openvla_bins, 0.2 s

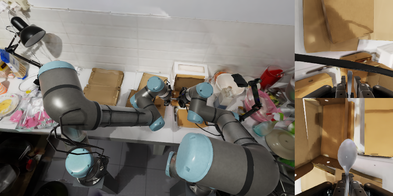R 201 7 1058, -23 15 96, -13 97 -18, 7. L 149 0 1056, 37 22 90, 13 -97 18, 19. Camera 1015, 2 -57 -82

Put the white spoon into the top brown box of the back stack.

128 128 128 128 128 128 1 123 126 122 128 128 128 54
